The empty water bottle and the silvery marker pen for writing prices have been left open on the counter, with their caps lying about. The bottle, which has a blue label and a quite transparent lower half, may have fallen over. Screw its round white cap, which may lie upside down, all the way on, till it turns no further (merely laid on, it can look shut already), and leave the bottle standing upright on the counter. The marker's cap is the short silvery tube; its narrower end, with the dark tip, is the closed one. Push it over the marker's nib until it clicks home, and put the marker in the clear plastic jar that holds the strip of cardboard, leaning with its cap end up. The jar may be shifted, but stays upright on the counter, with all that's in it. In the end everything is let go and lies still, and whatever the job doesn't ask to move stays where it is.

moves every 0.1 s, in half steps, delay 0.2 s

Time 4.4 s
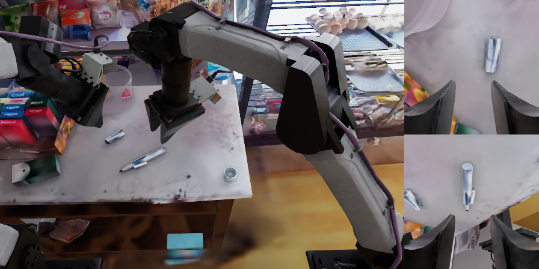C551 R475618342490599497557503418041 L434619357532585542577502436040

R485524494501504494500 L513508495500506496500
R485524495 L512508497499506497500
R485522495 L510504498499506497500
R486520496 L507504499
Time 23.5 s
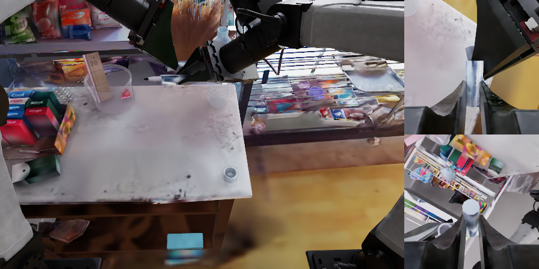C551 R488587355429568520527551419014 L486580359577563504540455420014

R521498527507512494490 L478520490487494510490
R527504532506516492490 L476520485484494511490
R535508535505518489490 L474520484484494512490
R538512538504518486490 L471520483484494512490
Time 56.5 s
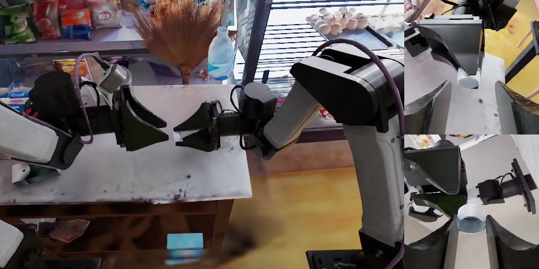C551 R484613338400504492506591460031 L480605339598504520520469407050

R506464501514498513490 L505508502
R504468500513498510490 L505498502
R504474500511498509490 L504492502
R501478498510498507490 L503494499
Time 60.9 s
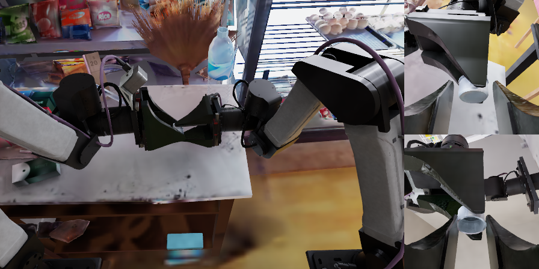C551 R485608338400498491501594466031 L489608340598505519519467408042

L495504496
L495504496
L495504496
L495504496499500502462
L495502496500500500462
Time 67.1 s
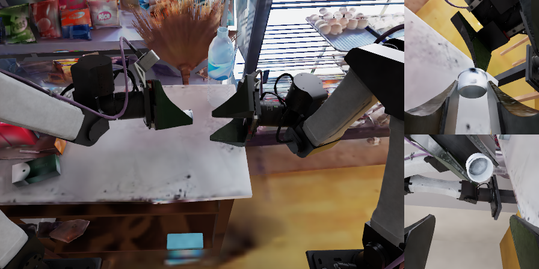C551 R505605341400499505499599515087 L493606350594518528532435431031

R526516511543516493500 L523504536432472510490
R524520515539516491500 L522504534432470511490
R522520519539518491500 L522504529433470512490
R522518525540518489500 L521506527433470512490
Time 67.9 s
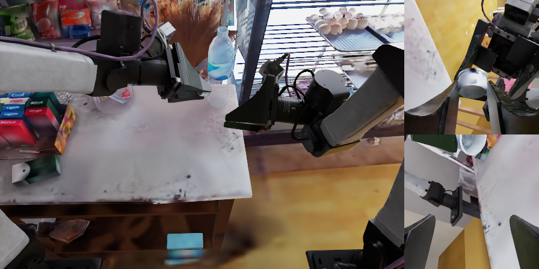C551 R513605346401498515507581558087 L502596360584540536549415481031

R520520544539520487500 L507504505437462518490
R519518546539520487500 L504504502437462518490
R519516552539520487500 L499504493438460521490
R518512558541520487500 L496502489440460522490
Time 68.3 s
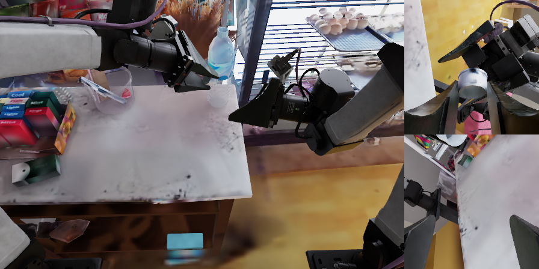C551 R516607350402498521515568572087 L505590361576553538554416509031

R517508566541518485500 L489502484442458522490
R515512570541518485500 L485502480444456523490
R516516573540518485500 L479502473445454526490
R517524571537520486500 L474500469446454529490
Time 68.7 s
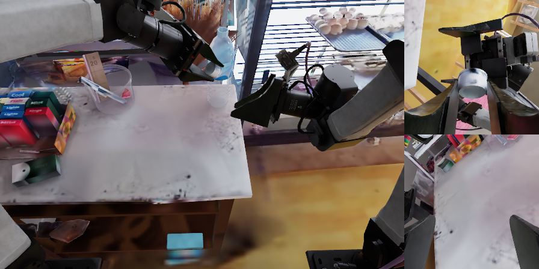C551 R518606357404497526521551583087 L505584360566564538555424533031

R517532575533520484500 L466498463450452530490
R516536577531520483500 L459498460451452531490
R516534582533520484500 L449500453455452533490
R518534582533520484500 L444500449457452533490
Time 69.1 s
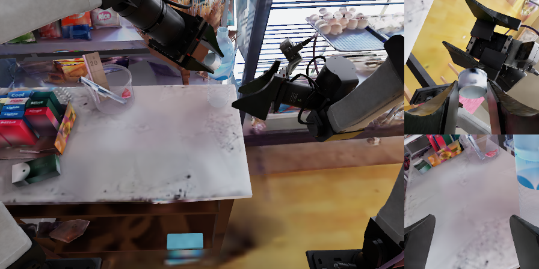C551 R520605366405496531528530591087 L504576356553576537552436557031

R515536561521516487500 L453516462464464528490
R513534554516516489500 L460514467472468525490
R510532551511514490500 L466514474477474523490
R510534552510514491500 L472504474480476520490
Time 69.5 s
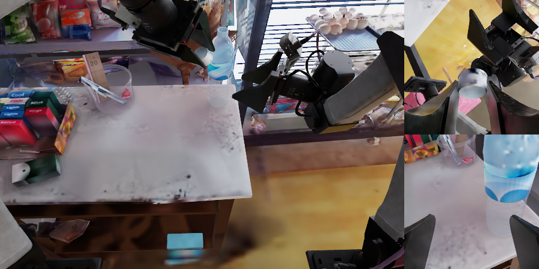C551 R522605375406494535534511593087 L499570350539585535545449574031

R510534546506512492500 L476502481484482517490
R509538539501512494500 L481506487487486514490
R507536534498510495500 L488512493488490512490
R506536531495510496500 L493512495491492509490
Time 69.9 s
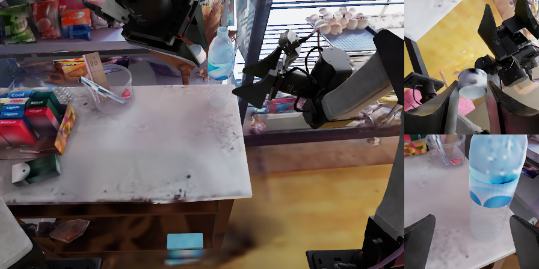C551 R523605380407493536536501593087 L496566346532588535540454579031

R507536529495510496500 L497510497492494508490
R508536527493510497500 L497508497495494507490
R507536529493510497500 L498502499495496507490
R506538527493510497500 L498506499495496507490
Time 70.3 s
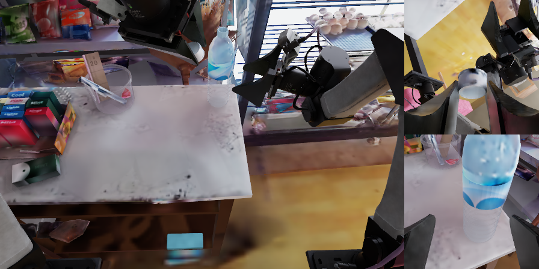C551 R523605382407493537537497593087 L495564345530589535538455581031

R506536522490510498500 L497510501495496507490
R505538519490510498500 L496520500492496508490
R505536518490510498500 L496522500492496508490
R505536518490510498500 L496522500492498508490
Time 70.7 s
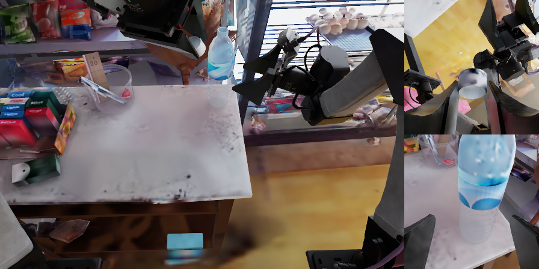C551 R523605383407493537537496593087 L496562345531588537537454580031

R505536518490508498500 L496522500492498508490
R504532515490508498500 L497520501492498508490
R502518510494504499500 L498516504495498507490
R502506505 L499506502
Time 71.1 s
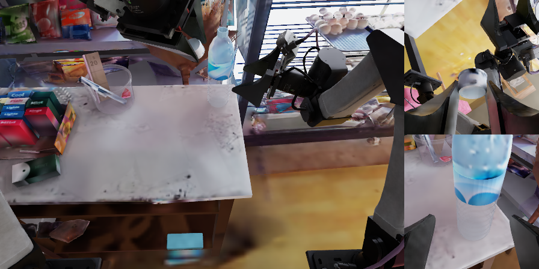C551 R523608385408494540540498592087 L495563345529589535538456581031

hold
L498496499
L500496500
hold
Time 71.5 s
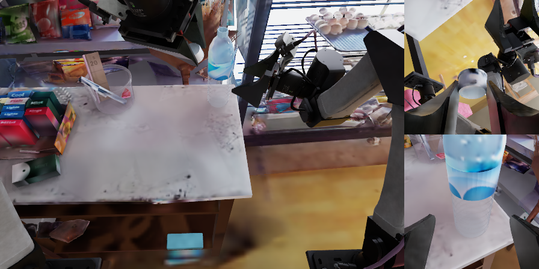C551 R524610386409495541541500591087 L495565345526590534538458582031

hold
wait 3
R487502510496506498500
R477508523493512497500
R454506530493510497500
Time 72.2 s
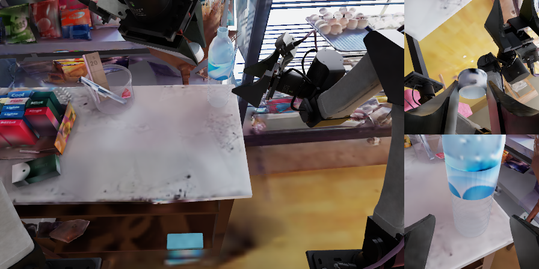C551 R524610386409495542542500591087 L495565345526590534538458582031

R437506529495506496500
R442508518
R450510513
R459510513496502498500
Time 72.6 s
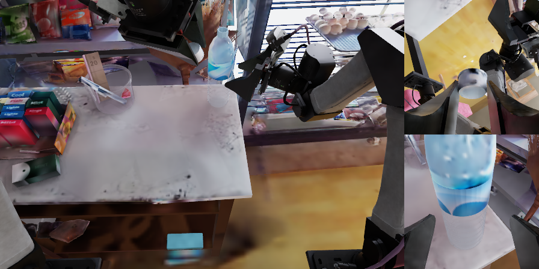C551 R517609391411497545545501589087 L495565345526590534538458582031

R459504513498500499500
R459502508
R464502502501498498500
R469502501
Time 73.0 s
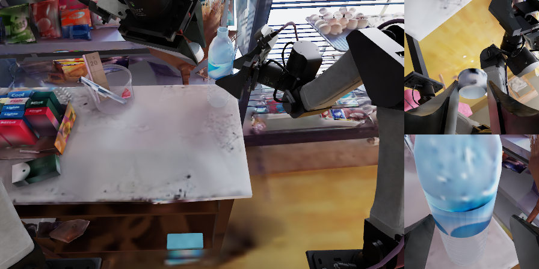C551 R513610393411497545545502589087 L495565345526590534538458582031

R471502500503496499500
R470502500
R470500498
R471498496
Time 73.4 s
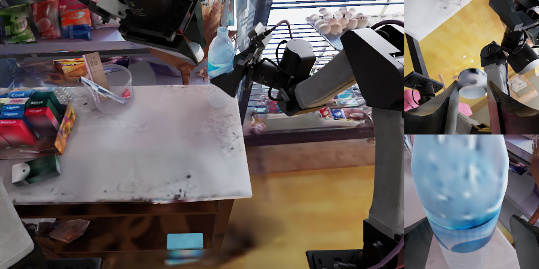C551 R510610394411497545545501589087 L495565345526590534538458582031

R476498496
R480500496
R485502495
R485504494
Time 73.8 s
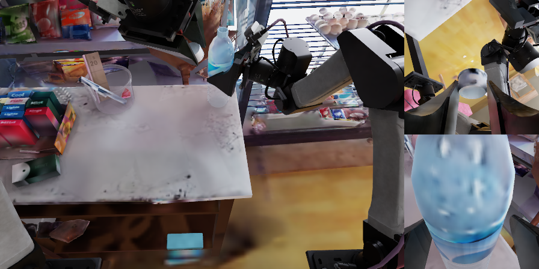C551 R508609395410497544544501590087 L495565345526590534538458582031

R485502494
R485502494
R487502494
R493502497
hold
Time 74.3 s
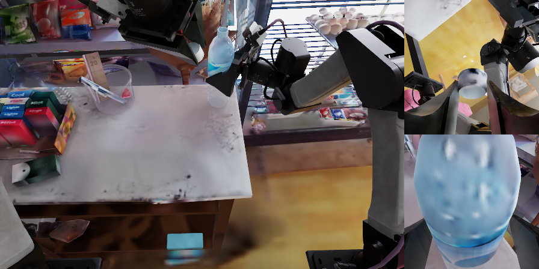C551 R507609394410497544544501590087 L495565345526590534538458582031

hold
hold
R500500500502498501460
R500500500502498501460
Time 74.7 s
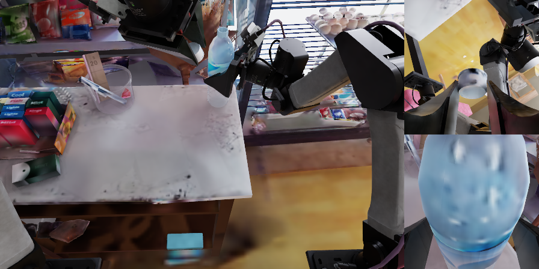C551 R506609394410497544544500590087 L495565345526590534538458582031

R500498500502498501460
R501498498502498501460
R501498498502498501460
R501498498502498501460
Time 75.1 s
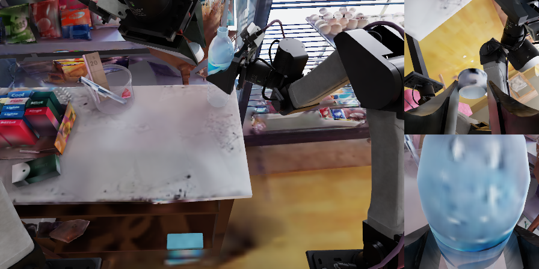C551 R506610394410497544544500590061 L495565345526590534538458582031

hold
hold
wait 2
R508484517503512499490 L487498505495492496490
R518472534506524496490 L474498508492484492490
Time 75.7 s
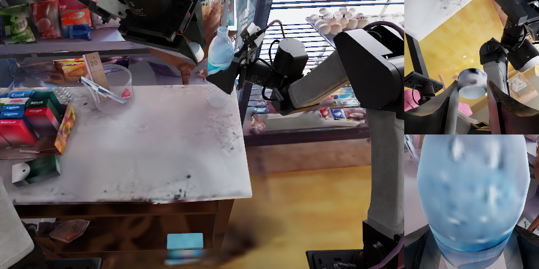C551 R506610394410497543544500590061 L495565345526590534538458582031

R496452533516534494490 L453496518489472491490
R472434529525542493490 L430496526485464489490
R466432518525536493490 L437496514487470490490
R454422500528532495490 L439496504487474490490
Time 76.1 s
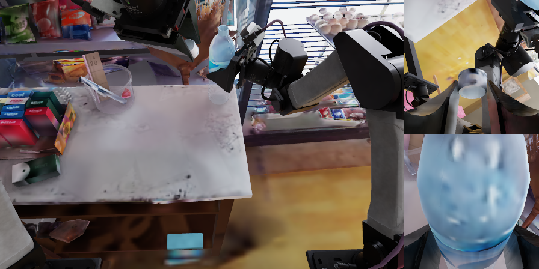C551 R506609397414497550550497586061 L491564349525590535531458586031

R458416492530534496490 L445496500488476488490
R457416488532536497490 L441496505488474488490
R453426473533534495490 L439498510490474489490
R454436460531532494490 L442500512492476488490
